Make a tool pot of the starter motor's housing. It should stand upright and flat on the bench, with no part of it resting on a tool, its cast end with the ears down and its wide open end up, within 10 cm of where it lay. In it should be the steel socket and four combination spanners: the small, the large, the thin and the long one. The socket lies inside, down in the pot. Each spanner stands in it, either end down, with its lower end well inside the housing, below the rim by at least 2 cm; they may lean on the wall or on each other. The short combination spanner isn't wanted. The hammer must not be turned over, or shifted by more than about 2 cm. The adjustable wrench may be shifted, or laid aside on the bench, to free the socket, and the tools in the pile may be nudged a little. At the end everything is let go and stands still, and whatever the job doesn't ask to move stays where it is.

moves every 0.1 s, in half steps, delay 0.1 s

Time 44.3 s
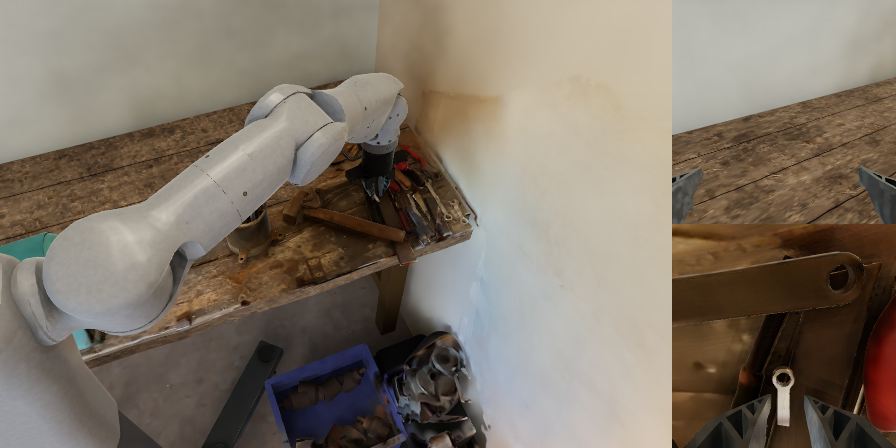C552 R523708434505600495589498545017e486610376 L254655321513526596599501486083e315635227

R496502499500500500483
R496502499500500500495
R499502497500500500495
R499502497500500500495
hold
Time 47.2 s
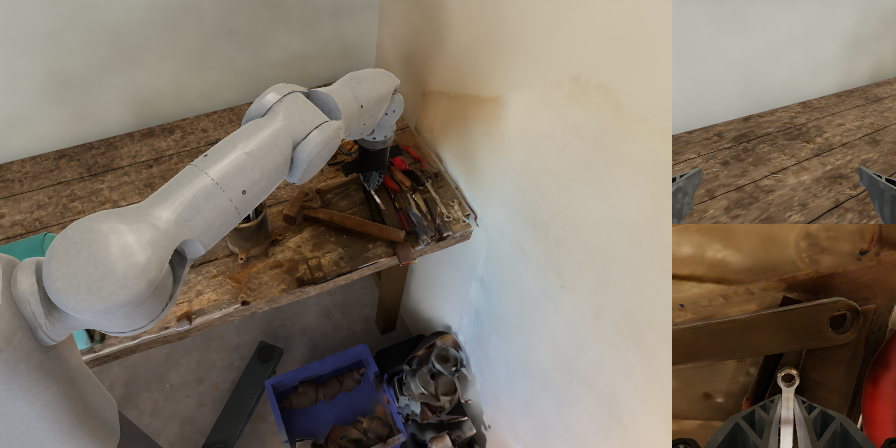C552 R520708438503600498589498545006e485610377 L254655321513526596599501486083e315635227

hold
hold
hold
hold
hold
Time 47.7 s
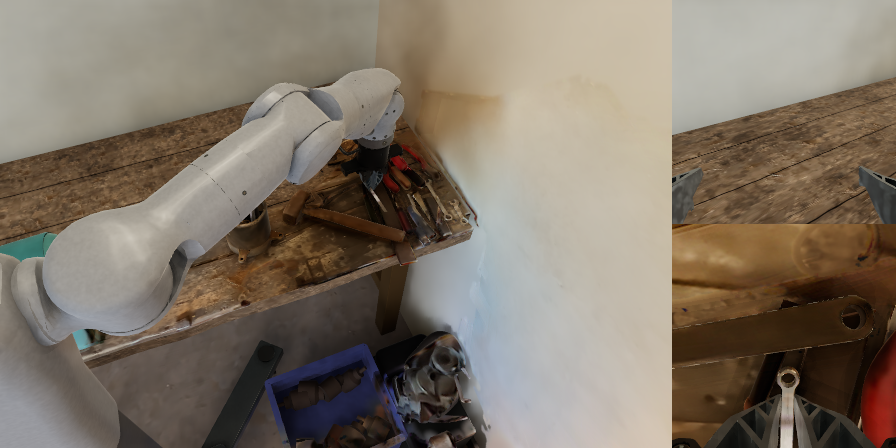C552 R520707438503600499589498545006e486610377 L254655321513526596599501486083e315635227

hold
hold
hold
R499498502504500501495
R499494502508500503495
R497490503509500505495
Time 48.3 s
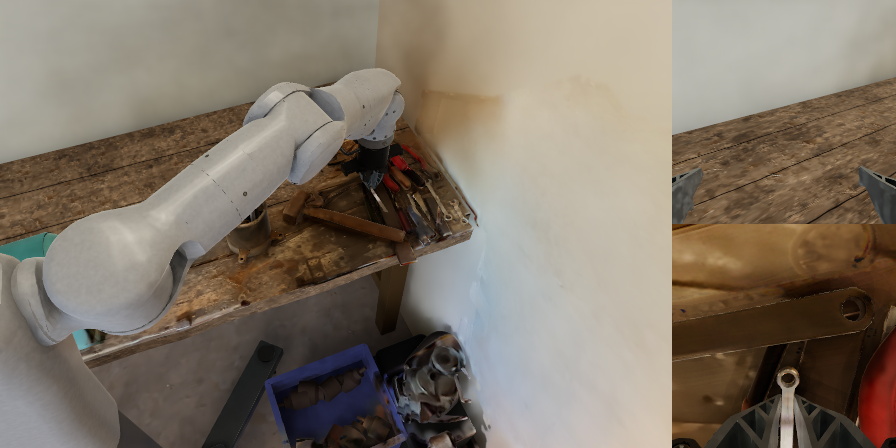C552 R520707438502600501589497545006e487609376 L254655321513526596599501486083e315635227

R496490505508500507495
R496490505509500505495
R499494502506500502495
R494494504507500504495
R496492507507500504495
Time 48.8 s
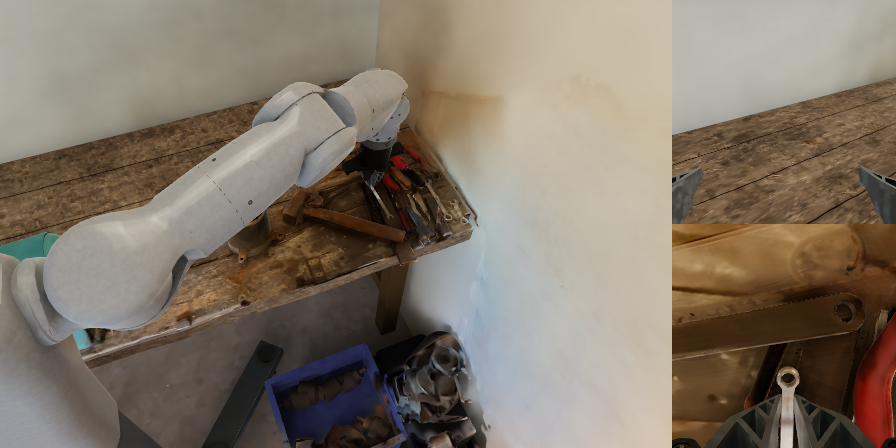C552 R520705439499600507589498545006e491606372 L254655321513526596599501486083e315635227

R496490505509500505495
R496490505509500505495
R494492506509500505495
R496494507508500503495
R496494507505500504495
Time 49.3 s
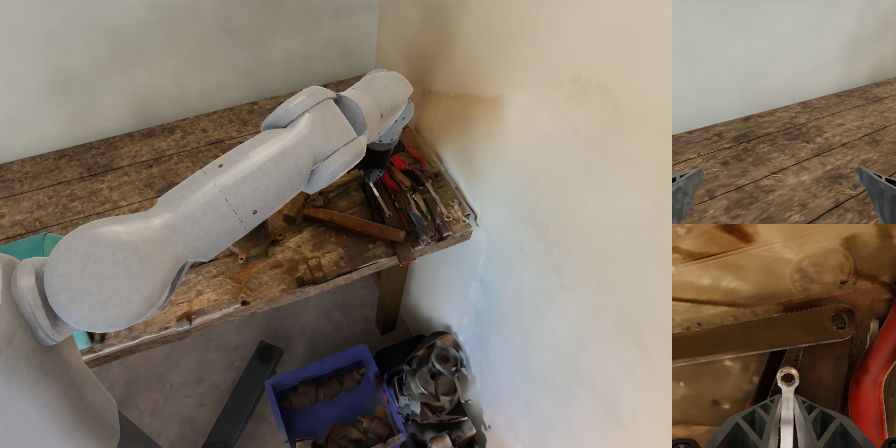C552 R519703440496599513589498545006e493605368 L254655321513526596599501486083e315635227

R495494509505500504495
R497494509
R494494511504500501495
R492492512506498502495
R492492512
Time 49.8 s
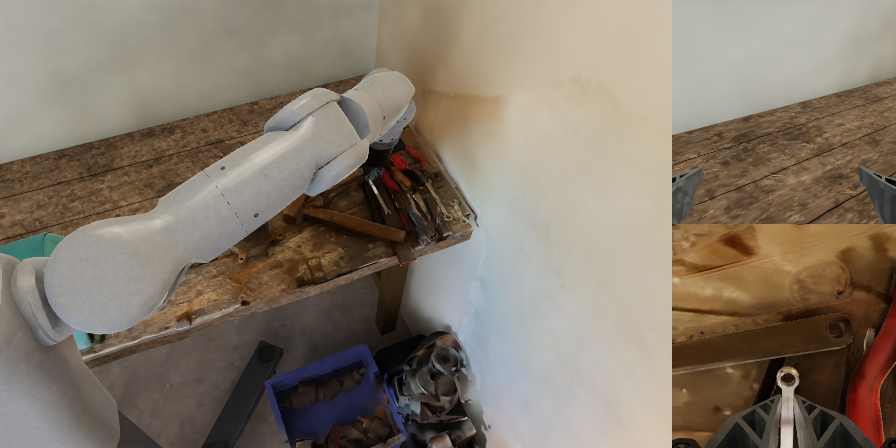C552 R518702442494598516589498545006e494605367 L254655321513526596599501486083e315635227

R495496509
R495496509
R494494511
R494494511
R494496511502500501495
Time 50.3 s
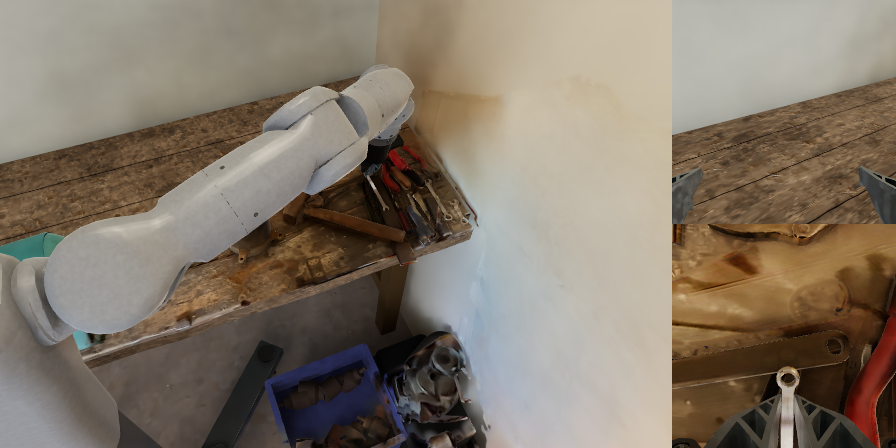C552 R517701444494598517589498545006e494605368 L254655321513526596599501486083e315635227

R494496511
R495496509
R495494509
R494494511
R494494511
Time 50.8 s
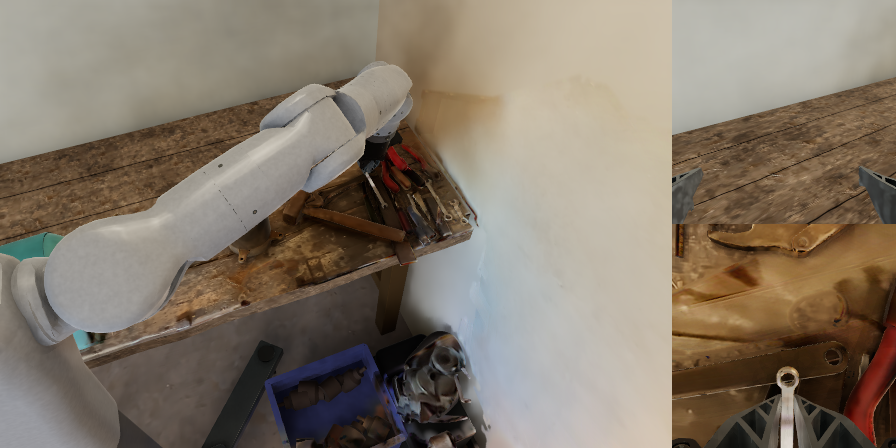C552 R517700445493598517589498545006e493605369 L254655321513526596599501486083e315635227

R494496511
R492494510
R492494510
R495494509
R495494509
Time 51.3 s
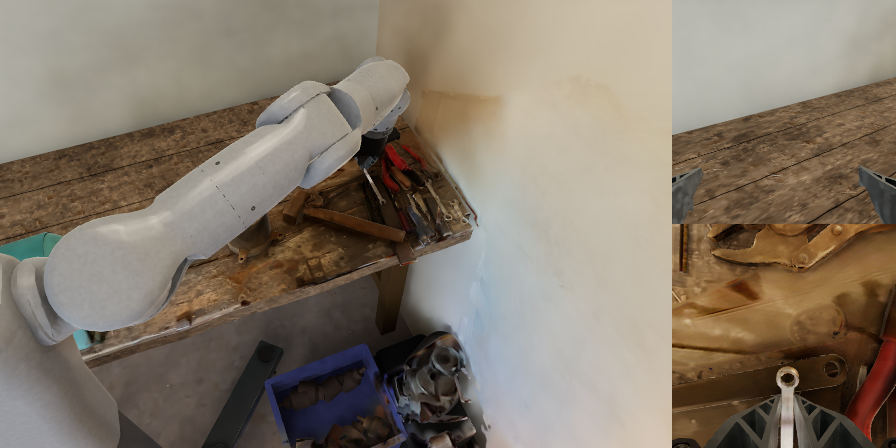C552 R516699447494598517589498545006e491605370 L254655321513526596599501486083e315635227

R495494509
R494492511
R495492509
R495494509
R494492511
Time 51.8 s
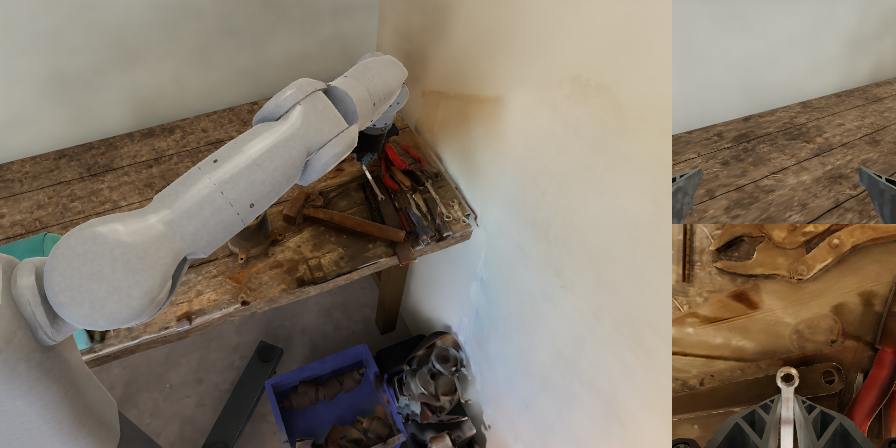C552 R515697448494598517589498545006e490604372 L254655321513526596599501486083e315635227

R495494509
R496496505
hold
R497498503
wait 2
R496492501
R496486501
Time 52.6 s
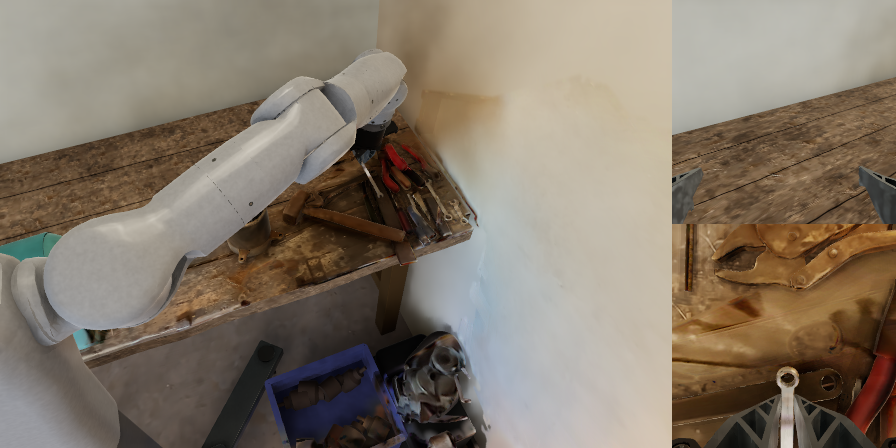C552 R514696449493598517589498545006e492604370 L254655321513526596599501486083e315635227

R484468492511498506495
R471454486519496513495
R461444491525496519495
R451450496526494522495
R456466500521494518495e520478454
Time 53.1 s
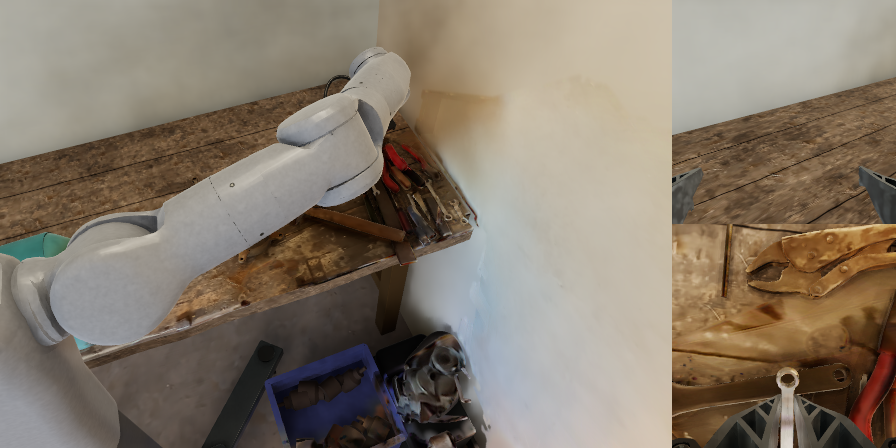C552 R510688445486595528588498548006e500599357 L254655321513526596599501486083e315635227

R443450493528490522495e509444448
R465456486523494514495
R452436473535494522495
R419418464554488539495
R415412450557488544495
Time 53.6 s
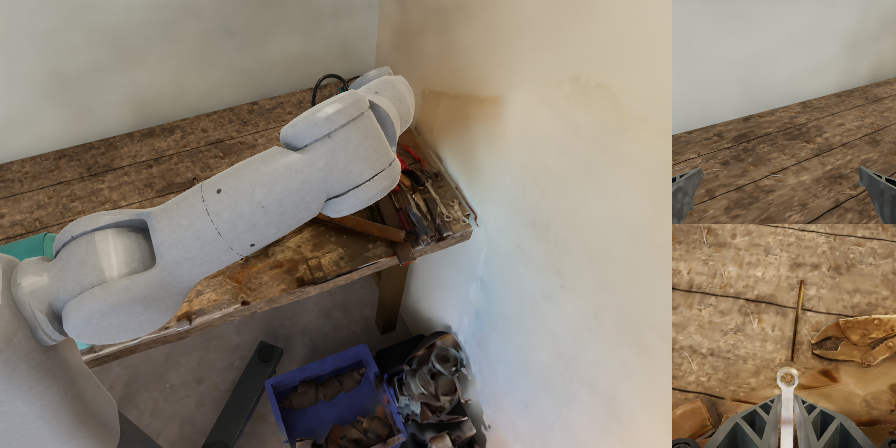C552 R495677442465579551584502555006e502589345 L254655321513526596599501486083e315635227

R415412452557490544495
R412422447550486546495
R410430440545480547495
R416448430535468541495
R417466419526456536495e521550488
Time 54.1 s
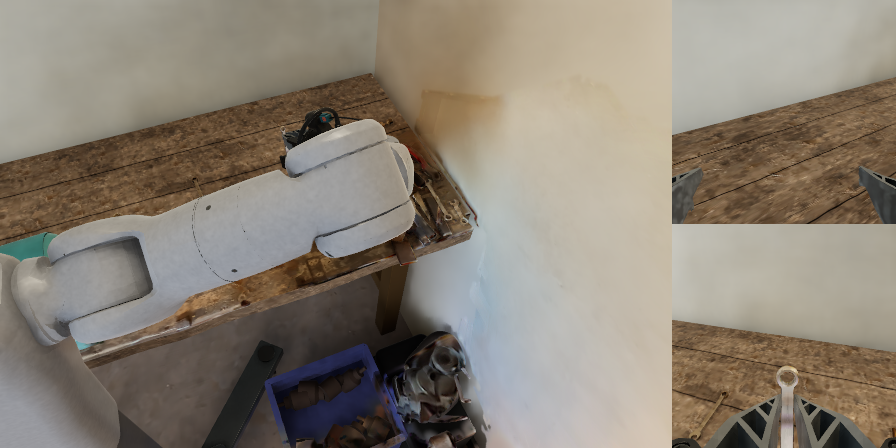C552 R469655426428523565568507573006e505587330 L254655321513526596599501486083e315635227

R434484425516454529495e518552502
R445494431508454520495
R465500452504468512495
R478500471502480507495
R489500488501490503495
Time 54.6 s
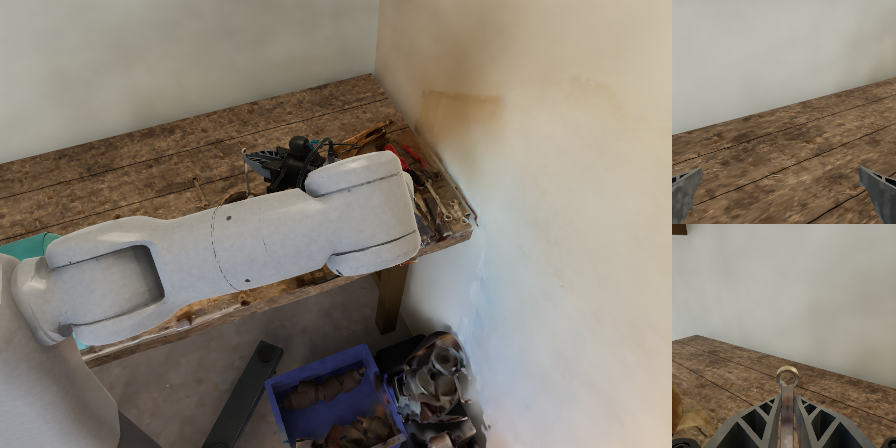C552 R457653409407505537538510592006e508596331 L254655321513526596599501486083e315635227

hold
hold
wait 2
R500510500
R500520500
R500540500
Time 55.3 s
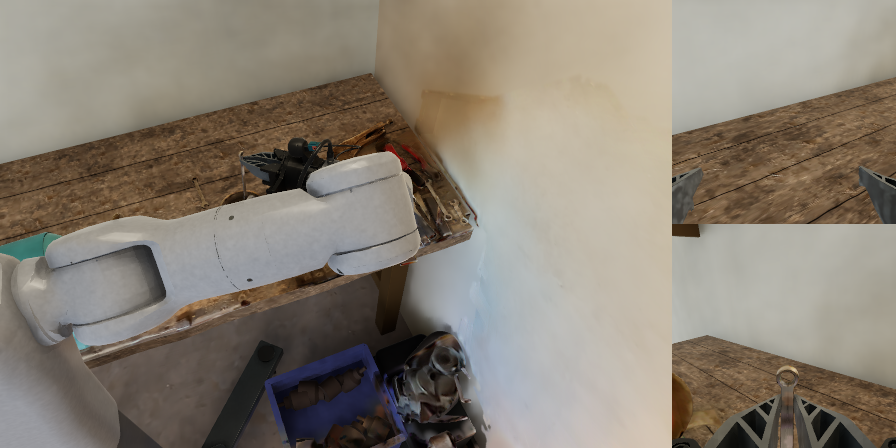C552 R457655409407505536537510592006e508598333 L254655321513526596599501486083e315635227

R501554503
R503558503
R505554504
R506548506
R510540508e501534517
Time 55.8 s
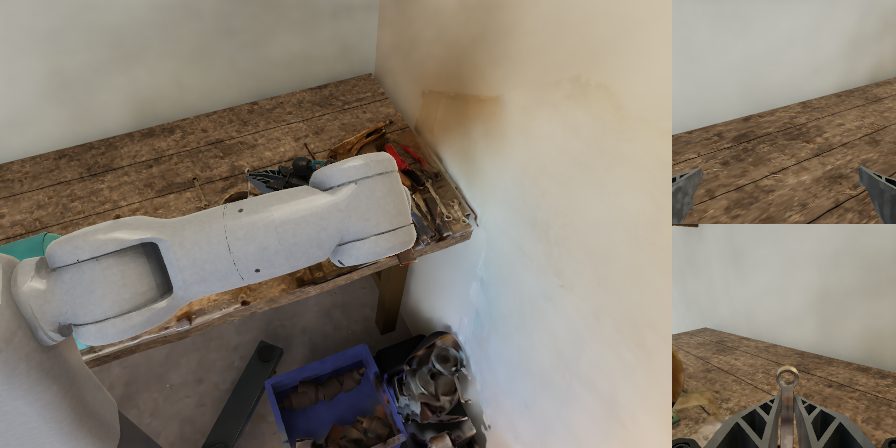C552 R458667410407505536537510593006e508605339 L254655321513526596599501486083e315635227

R508536507e499532515
R504530508
R501530504
R499532502
R500524500
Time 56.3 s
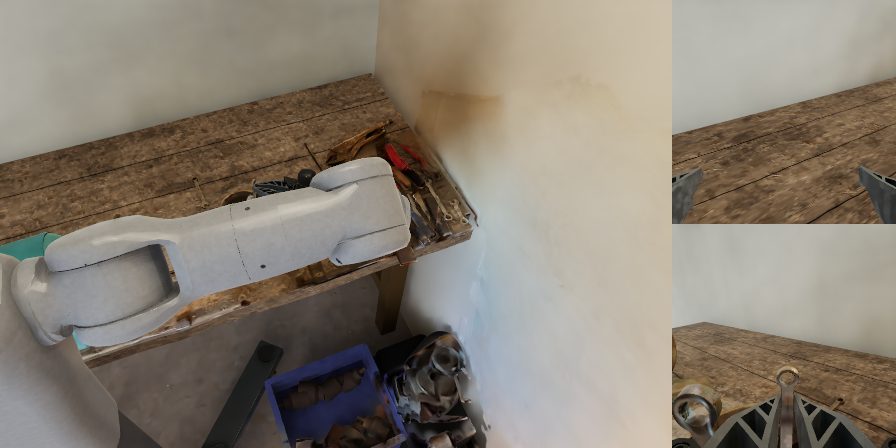C552 R459675411407504536536510593006e508610343 L254655321513526596599501486083e315635227

R502518501
R502510501
R502504501
hold
hold
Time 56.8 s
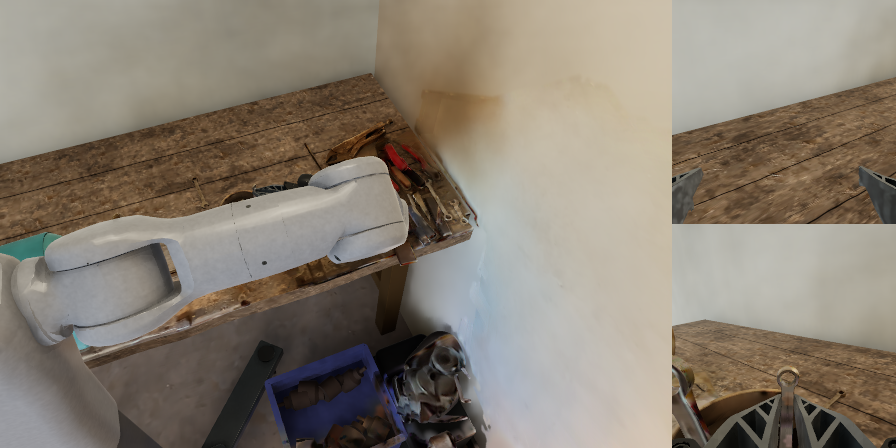C552 R459677411407504536536510593006e507612345 L254655321513526596599501486083e315635227

hold
hold
hold
hold
hold
R502500501500500500517
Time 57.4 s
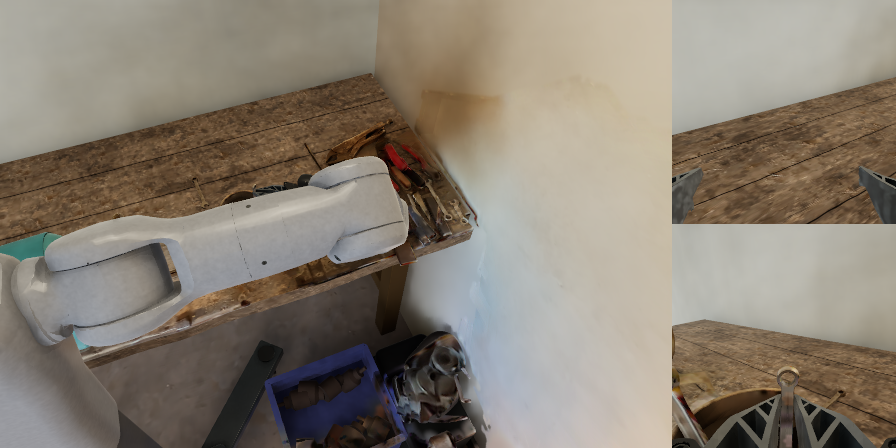C552 R459677411407505536536510593006e507612345 L254655321513526596599501486083e315635227

R502500501500500500517
R500500500498500499512
hold
hold
hold
